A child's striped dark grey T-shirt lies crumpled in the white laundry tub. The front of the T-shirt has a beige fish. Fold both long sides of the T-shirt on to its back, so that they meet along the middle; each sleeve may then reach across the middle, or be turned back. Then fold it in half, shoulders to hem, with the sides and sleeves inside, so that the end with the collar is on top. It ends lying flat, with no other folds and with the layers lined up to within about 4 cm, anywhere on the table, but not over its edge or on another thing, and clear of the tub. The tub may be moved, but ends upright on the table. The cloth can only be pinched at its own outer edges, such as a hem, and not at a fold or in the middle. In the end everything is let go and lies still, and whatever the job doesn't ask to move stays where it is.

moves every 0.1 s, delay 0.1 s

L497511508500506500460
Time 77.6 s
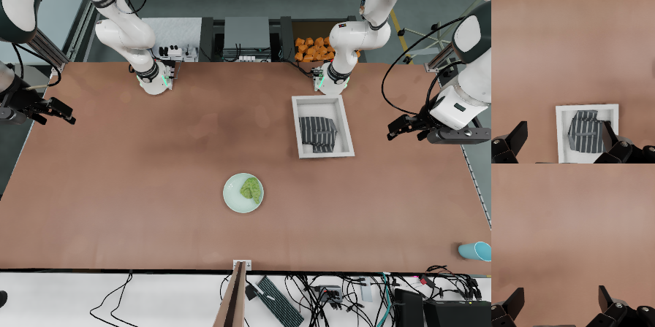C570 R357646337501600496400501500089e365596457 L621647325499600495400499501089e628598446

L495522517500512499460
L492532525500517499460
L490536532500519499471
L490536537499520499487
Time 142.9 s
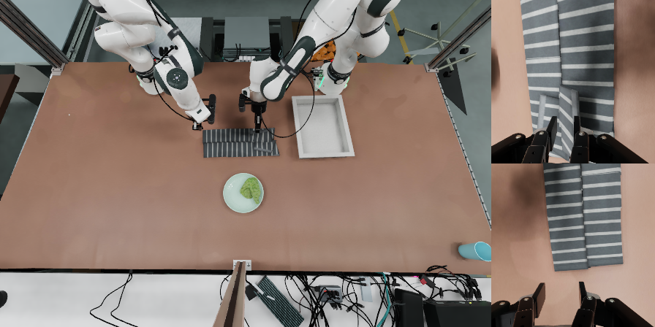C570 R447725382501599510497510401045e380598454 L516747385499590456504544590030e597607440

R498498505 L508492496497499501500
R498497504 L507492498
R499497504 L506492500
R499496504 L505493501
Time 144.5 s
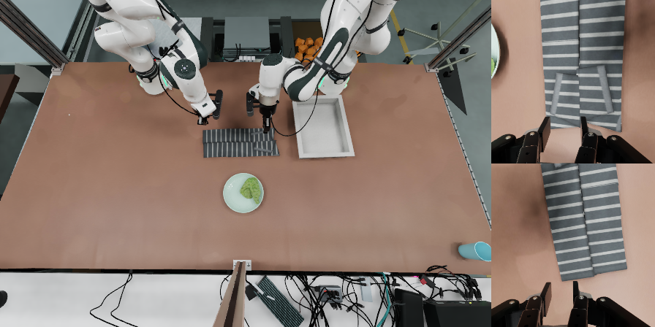C570 R455723386501600506487507401030e381598456 L526730379499597477501523597040e609600448

R547516496500518502500 L530467508510503499500
R548516496500519502500 L532466507509502499500
R549517496500520502500 L533465507509502500500
R549517495499520501500 L532465506508502500500
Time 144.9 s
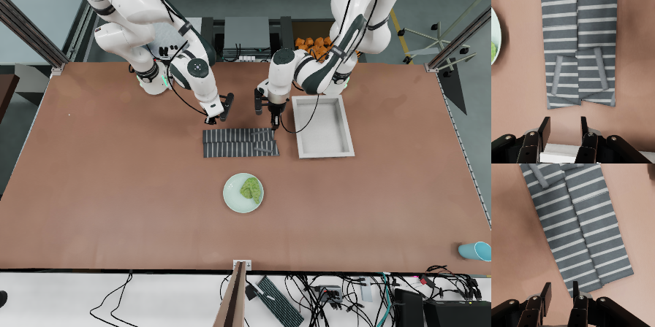C570 R466725388502600505468505405030e384599450 L535720379501599485501515599040e614597457

R548517495499520501500 L532465505508503501500
R547517495499520502500 L531465505509503502500
R546517495499520502500 L530465505509503502500
R547518494499520502500 L529466504509503502500
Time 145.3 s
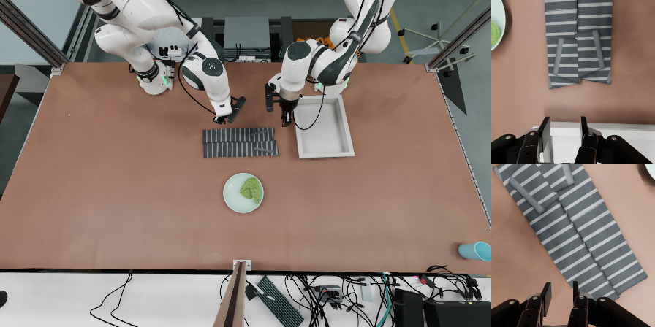C570 R477727389502600503448503415030e389603445 L546710378502599490501510599040e619595466

R547519494499520502500 L528466504509503503500
R547520493499521503500 L526468502509503503500
R548522494499521503500 L525470500508503504500
R549523494500521503500 L525473496507504504500
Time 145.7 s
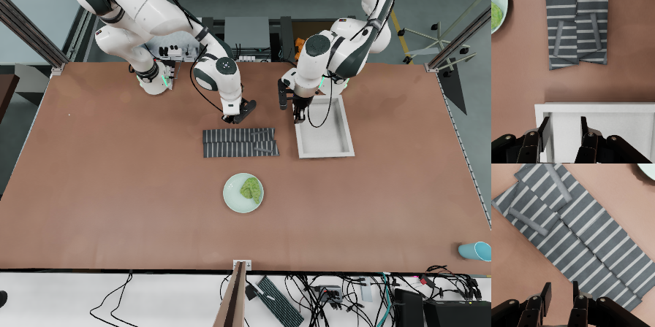C570 R489729390503600501431503428030e395607440 L558701377503600494500506600040e623595472

R549524495500521504500 L524476494506504504500
R549525495500521504500 L525479491506504504500
R550525494500521504500 L525481490505504504500
R550526494500521504500 L525482488505504504500
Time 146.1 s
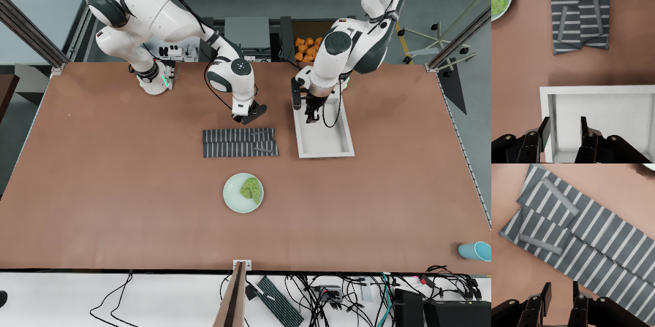C570 R503732391504600500416503445030e403612436 L569695373504600496500504600040e625595476

R550526494500521505500 L526482488504504504500
R550527494500521505500 L527482487504504504500
R550528494500521505500 L528481486504504503500
R551529494499521504500 L529481486503504503500
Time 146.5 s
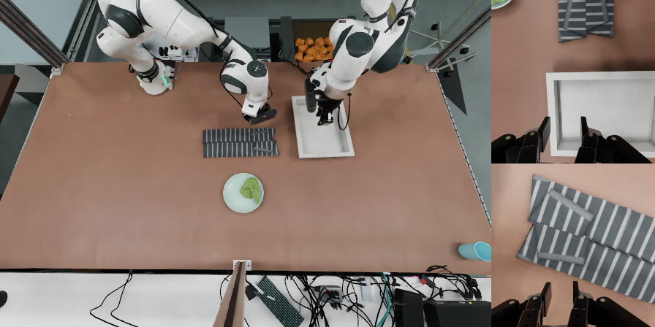C570 R516735393504600501406504466030e412620434 L579691369502600497499503600040e627595477

R548529494499520504500 L527482486503505502500
R536526493499515505500 L519486489503505502500
R531524493499512505500 L516487491503505501500
R526522493498511505500 L513488492502505501500
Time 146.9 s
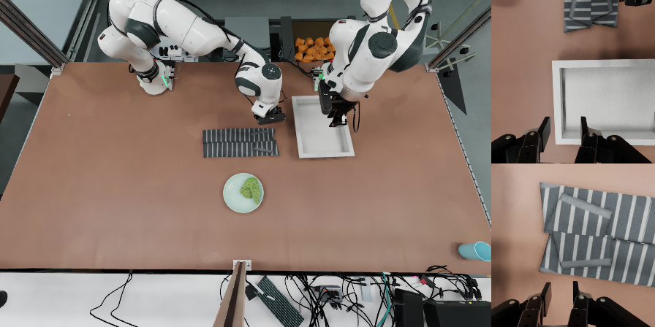C570 R529738394504600502401504484030e421630433 L588688365501600498499502600040e628595477

R524521493498510504500 L512489492502505501500
R521521495498509504500 L510490492502505501500
R517521496498507504500 L509491494503505501500
R514520496499506504500 L507491495503505501500
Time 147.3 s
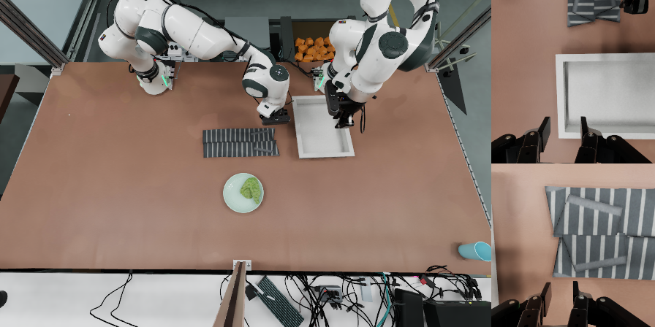C570 R535740393504600501400504494030e425636433 L593686363501600498498502600040e628595477

R512520496499505504500 L505492495502505501500
R511519496499505505500 L505492494502505501500
R511519496499505505500 L505493495502505501500
R511519497498505504500 L504493495502505501500
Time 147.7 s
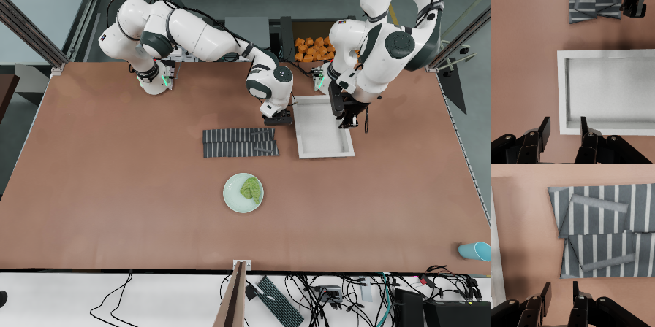C570 R538741393503600501400503500030e428640433 L595685362501600498498502600040e629595477

R508519498498503504500 L502494496503505501500
R504519498498502504500 L500494497503505501500
R501518498499501504500 L498495498503506501500
R500517497499501504500 L497496498502506501500
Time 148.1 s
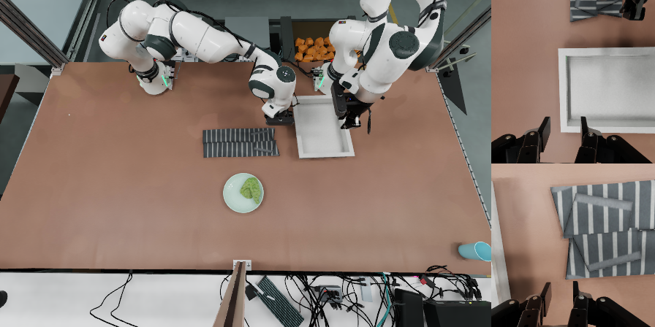C570 R541741393504600501400504503030e430643433 L597684361501600498498502600040e629595477

R499516497499500504500 L497496498502505501500
R499516498499500504500 L497497497502504501500
R501515498499500503500 L497498497502503501500
R504509498 L496500497
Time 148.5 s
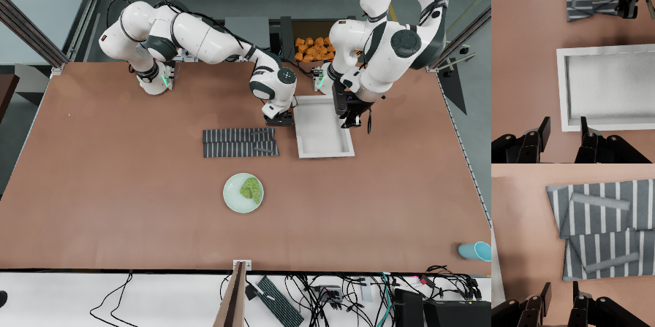C570 R540744393501600501400501503030e431644434 L597683361501600499502501600040e629595476

R504503497 L496503497
R503497497 L496504498
R501494497 L496503499
R499494498 L497501500
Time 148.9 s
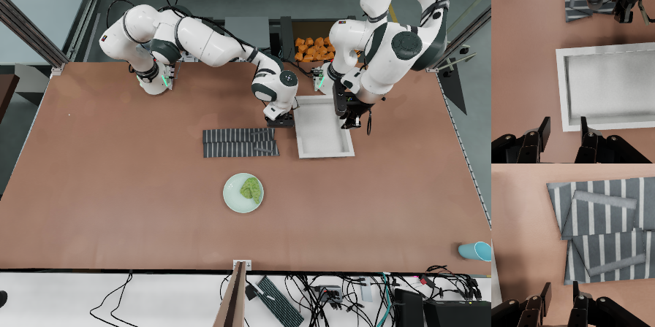C570 R541747393500600501400500503030e432648434 L597683360501600500504500600040e629595475

R498497499 L497499501
R497499500 L497498501
R496500500 L497499502
R496500500 L498499502
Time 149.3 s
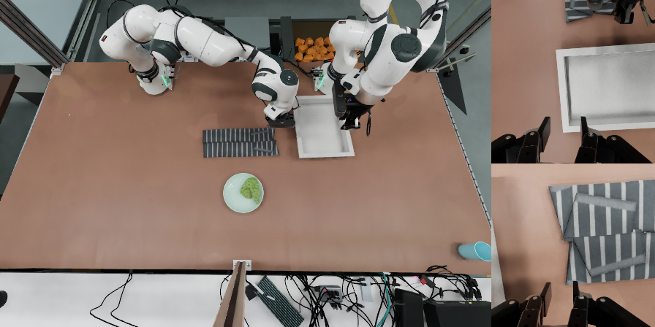C570 R542745392500600500400500503030e432648434 L597683360500600500504500600040e628595474

R496500500 L499499502
R496500500 L499499502
R496500500
R497500501
R497499501
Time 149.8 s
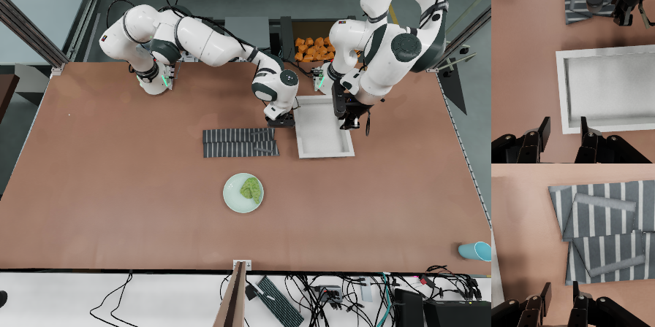C570 R541746392500600500400500503030e432648434 L596683360500600501504499600040e628595474

R498498500
R499498500
hold
hold
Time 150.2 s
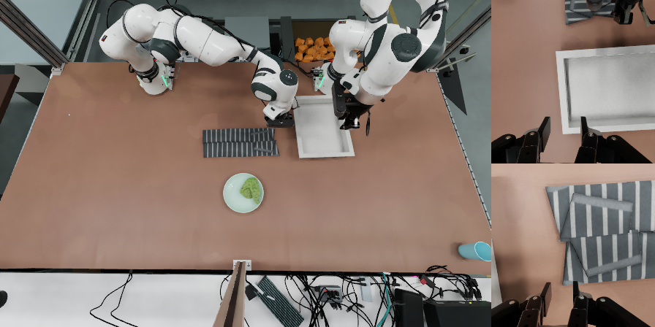C570 R540745392499600500400499503030e432647434 L596683360500600500504500600040e628595474

R502501501
R503501501
R503501500 L501501502
R503501500 L501502502
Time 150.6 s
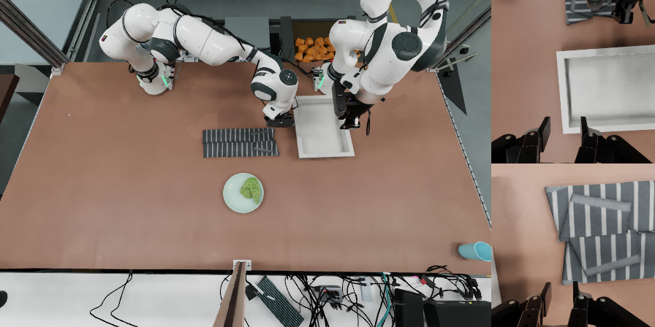C570 R540745392499600500400499503030e432647434 L596683360500600500504500600040e628595475

R503501500 L501502502
R502501501 L501502501
R502501501
R501502501
R501501500
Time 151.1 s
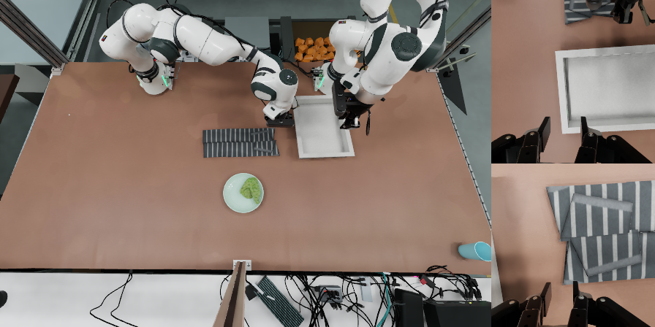C570 R540745392500600500400500503030e432647434 L596683361500600500504500600040e629595475

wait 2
R501516500500505500500
R501527500500509500500
R502535500500511500500
R502536499500508500500
R502531497499504500500
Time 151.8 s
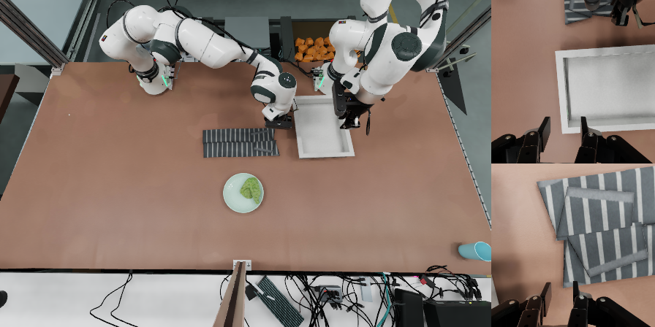C570 R540751393500600501401500511030e432649434 L596683361500600500503500600040e629595475

R502523497
R502516496
R502512496
R502508496
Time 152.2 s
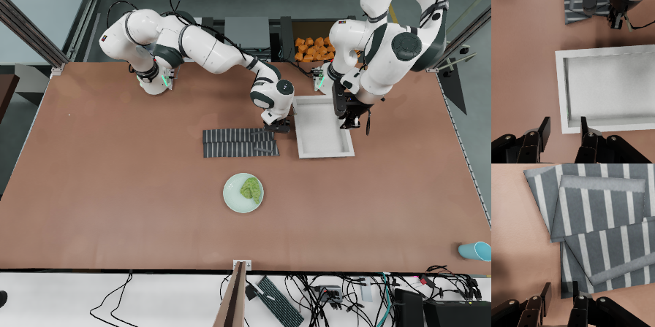C570 R540759394500600502401500513030e433652433 L596683361500600500503500600040e629595475

R502508496
R503508496
R503508496
R503509496
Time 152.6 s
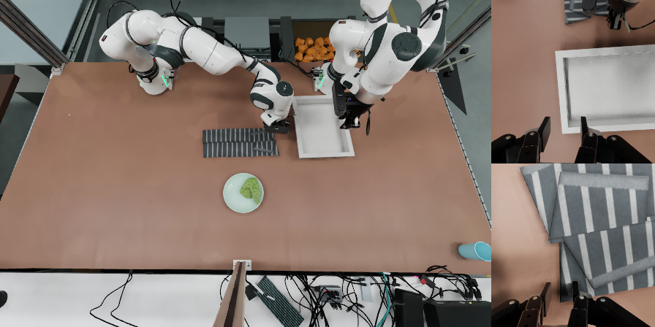C570 R540761394501600502401500513030e434653433 L596683361500600500503500600040e629595475

R503509496
R502511496
R502511496498500501471
R502510496498500501471
R502510496498500501471
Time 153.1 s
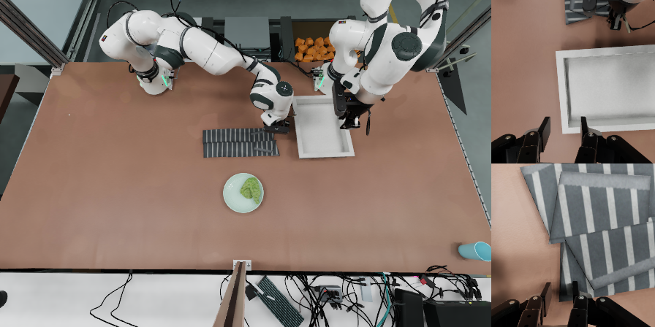C570 R541761393501600501401501513022e434653433 L596683361500600500503500600040e629595475

R501512497498500501486
R501511497498500501488
R501511497499500501488
R501510497499500501488
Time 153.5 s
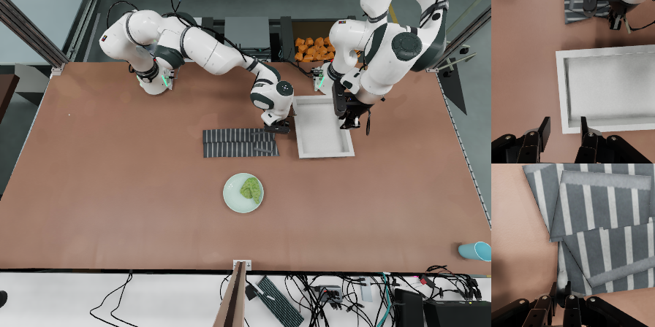C570 R541761393501600501401501513013e434654433 L596683361500600500503500600040e629595475

R501510497
R501510497
R501510497
R501510497
R501510497
R501510497
R501510497
R501510497
R501510497
R501510497
R501510497
R501510497
R501510497
R501510497
R501510497
R501510497
R501510497
R492490497500498501490
R484470497500496501490
R474451497500495501490
R466434497500493501490
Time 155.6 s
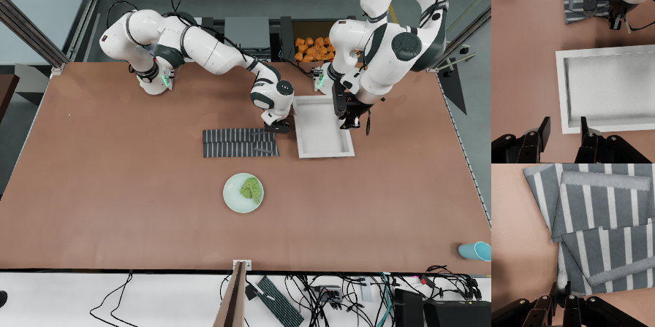C570 R540760393501600500401501513012e433652433 L596683361500600500503500600040e629595475

R456423499500492501490
R460438503501493501490
R454441508502493502490
R448447511503493502490
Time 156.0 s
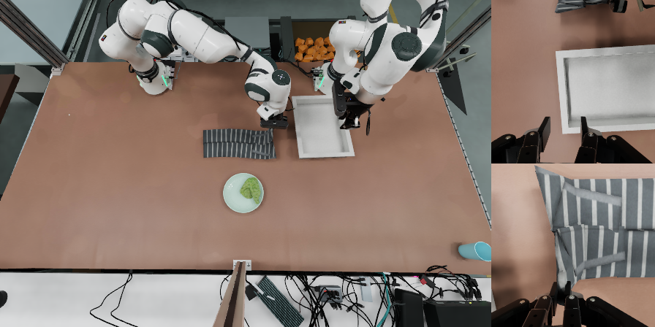C570 R534743389502600497400502509012e427638434 L596683361500600500503500600040e629595475

R441447511503493502490
R434444511504493501490
R446456511504494501490
R444456513504494500490
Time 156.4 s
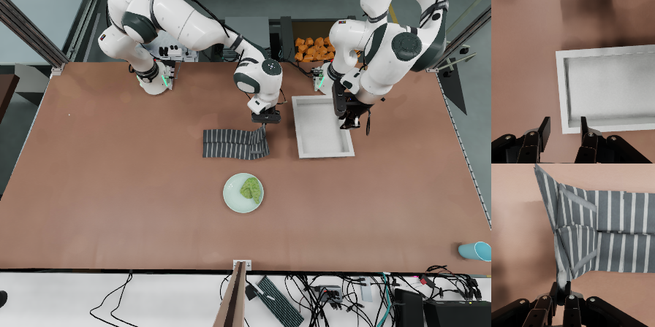C570 R522731388500600497400500505012e418625436 L596683361500600500503500600040e629595475

R446463514504494497490
R444468515504495495490
R447472513503495494490
R444477512503496491490
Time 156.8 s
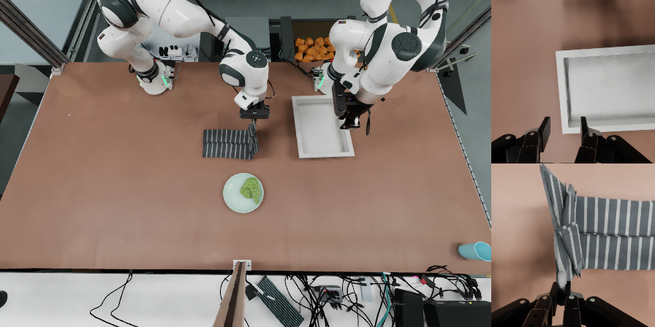C570 R510722389501600498400501501012e407614440 L596683361500600500503500600040e629595475

R443482512503497488490
R444486512502497487490
R441492511501498486490
R440496512501498485490
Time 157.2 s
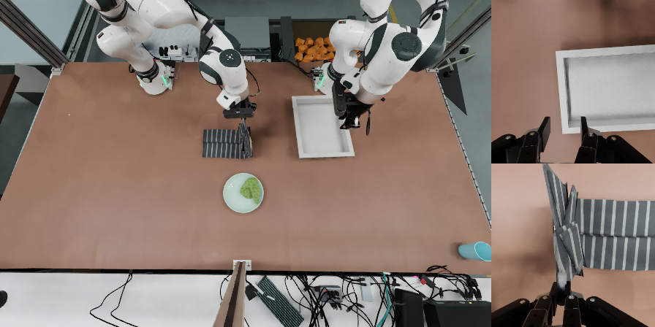C570 R497720389512599500401512500012e396605445 L596683361500600500503500600040e629595475

R443498512500498485490
R444503511500499485490
R445507510499499485490
R449509510499499486490
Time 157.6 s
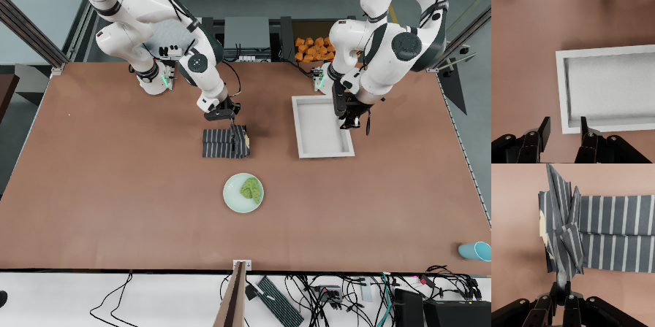C570 R483722390526596502404526500012e386600452 L596683361500600500503500600040e629595475

R451513508498499486490
R453516507498499486490
R455517506498499486490
R456520505498499486490
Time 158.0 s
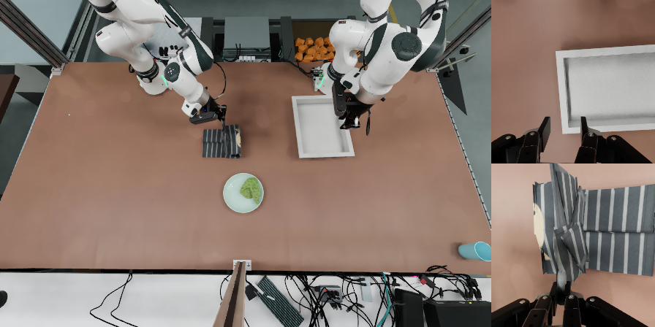C570 R471729391540592502408540500012e382598456 L596683361500600500503500600040e629595475

R459522504498499484490
R463521503498499484490
R468522502498500484490
R475520502499499485490
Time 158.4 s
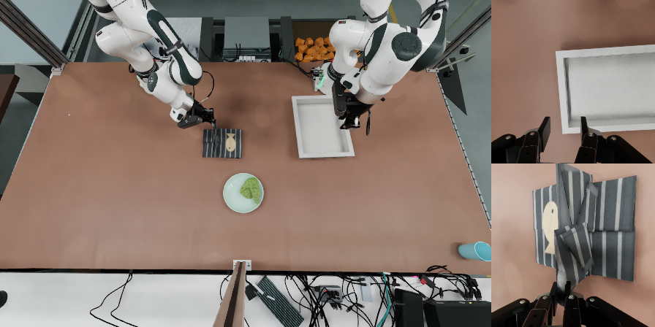C570 R459738392552585501415552500012e382598455 L596683361500600500503500600040e629595475

R482518501500499486490
R491510500500499489490
R494507499499500490490
R497505500499500490490
